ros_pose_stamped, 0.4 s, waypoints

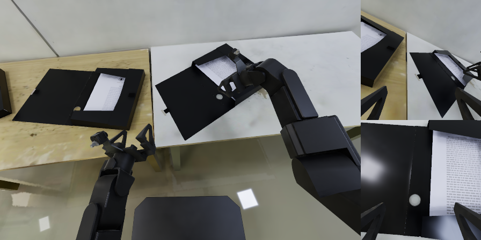R 665 -166 93, 48 39 -79, 63 -77 0, 100. L 438 167 133, 97 -17 -18, -6 -88 48, 99. Base. Camera 216 29 575, 50 0 -86, -2 -100 -1
right_pose: {position: {x: 0.6651, y: -0.1657, z: 0.0932}, orientation: {x: -0.890, y: -0.318, z: -0.308, w: 0.108}}
right_gripper: {position: 0.0996}
left_pose: {position: {x: 0.4380, y: 0.1667, z: 0.1332}, orientation: {x: 0.757, y: 0.130, z: 0.603, w: 0.213}}
left_gripper: {position: 0.0993}
base: {forward: 0.0000, left: 0.0000, turn_left: 0.000}

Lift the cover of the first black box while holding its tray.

right_pose: {position: {x: 0.6651, y: -0.1656, z: 0.0932}, orientation: {x: -0.890, y: -0.317, z: -0.308, w: 0.109}}
right_gripper: {position: 0.0987}
base: {forward: 0.0165, left: -0.0116, turn_left: -0.008}
